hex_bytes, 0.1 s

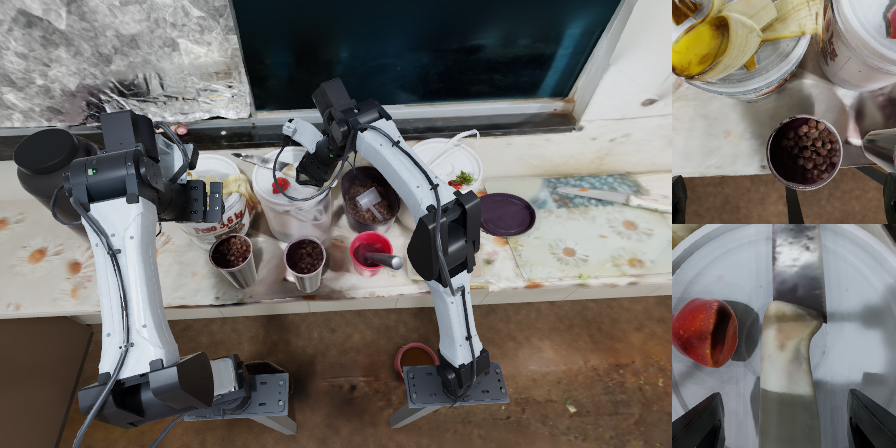R -74 626 546, -55 81 21, 37 1 93, 61. L -263 534 378, 0 89 46, 100 -1 2, 98. Camera 836, -1 84 54, 100 1 0

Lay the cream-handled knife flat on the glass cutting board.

7FA7FD8037FF7FA80C71C800800800800800800000
